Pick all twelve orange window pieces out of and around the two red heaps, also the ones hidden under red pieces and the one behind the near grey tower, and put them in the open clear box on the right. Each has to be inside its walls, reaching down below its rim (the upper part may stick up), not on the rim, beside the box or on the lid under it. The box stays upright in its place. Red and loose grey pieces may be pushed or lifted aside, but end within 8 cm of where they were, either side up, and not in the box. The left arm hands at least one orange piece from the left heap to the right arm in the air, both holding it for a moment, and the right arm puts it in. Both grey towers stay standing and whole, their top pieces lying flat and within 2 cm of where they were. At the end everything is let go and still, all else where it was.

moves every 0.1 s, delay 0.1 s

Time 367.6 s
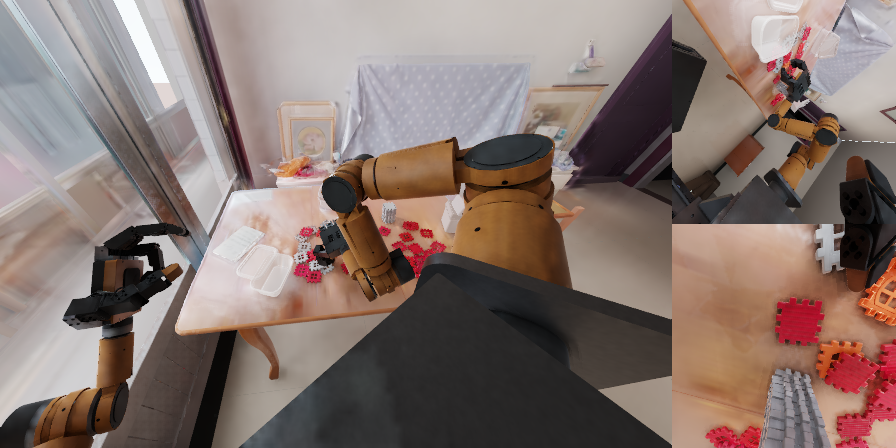C542 R497669395510599507471510405062e504573360 L415590325597498525475490596069e394634202 E462542

R500501500
R500500499500500500493
R500499499500500500493
hold
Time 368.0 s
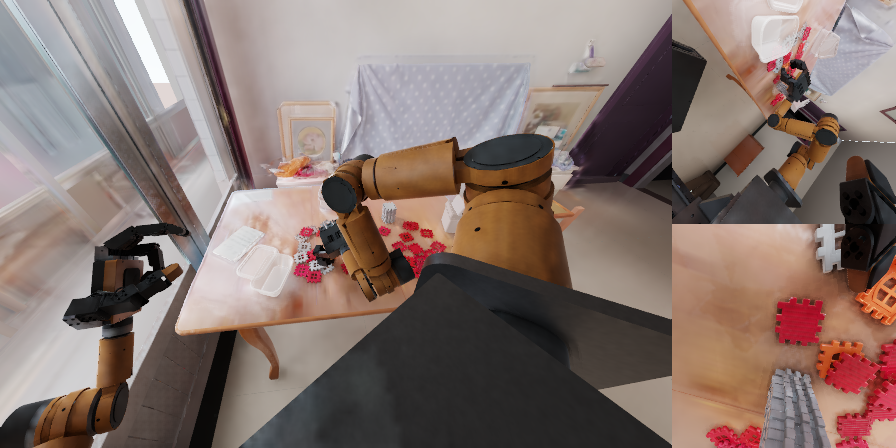C542 R497669395510599507471510405055e504573360 L415590325597498525475490596069e394634202 E462542

hold
hold
hold
hold
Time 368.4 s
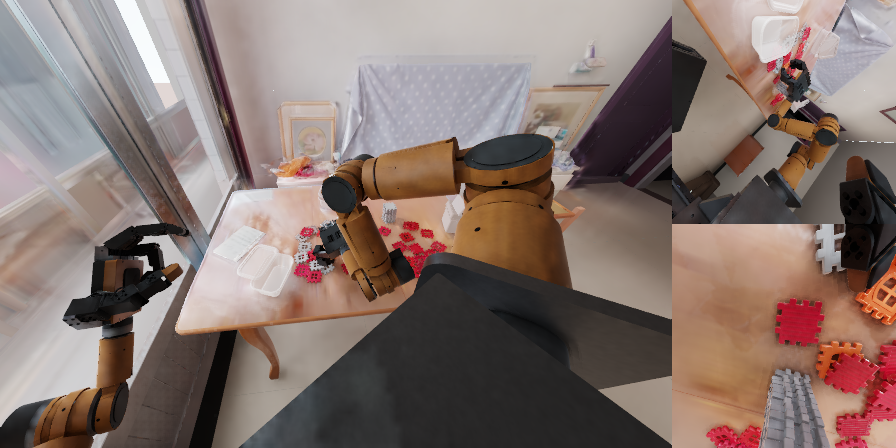C542 R497669395510599507471510405056e504572360 L415590325597498525475490596069e394634202 E462542

R500498500
R500497500
R500492500
R500487500
